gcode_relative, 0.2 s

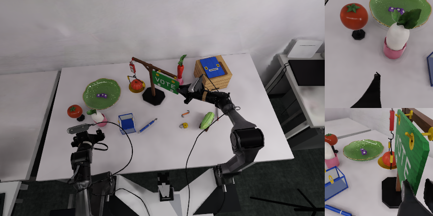R 400 -112 244, 54 80 -26, 82 -57 -2, 20. L 208 342 204, 73 17 -66, 22 -98 -1, 76. Camera -148 1 1034, 49 -1 -87, -7 -100 -3

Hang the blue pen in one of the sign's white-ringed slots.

T1 G91 G1 X-4.4 Y-6.7 Z2.6 A0.0 B0.0 C0.0 S19.4
T2 G91 G1 X0.0 Y0.0 Z0.0 A0.0 B0.0 C0.0 S76.9
